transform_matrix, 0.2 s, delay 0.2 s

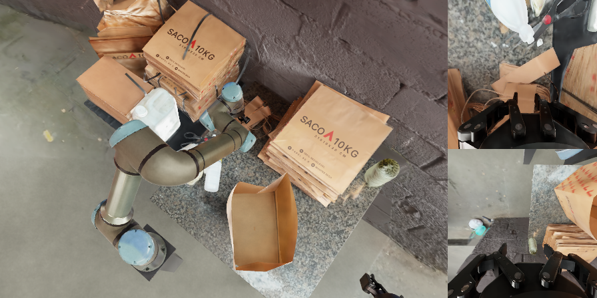R 376 -366 432, 50 0 -87, 0 100 0, 88. L 688 381 41, 17 -1 -98, 8 100 0, 42. Camera 102 -7 1499, 27 22 -94, 63 -78 0
right matrix: -0.865 0.003 0.501 0.376 0.001 1.000 -0.005 -0.366 -0.501 -0.004 -0.865 0.432; gripper: 0.088
left matrix: -0.982 0.077 0.174 0.688 0.077 0.997 -0.010 0.381 -0.174 0.004 -0.985 0.041; gripper: 0.042

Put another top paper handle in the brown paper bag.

left matrix: -0.982 0.077 0.174 0.682 0.077 0.997 -0.010 0.381 -0.174 0.004 -0.985 0.074; gripper: 0.002
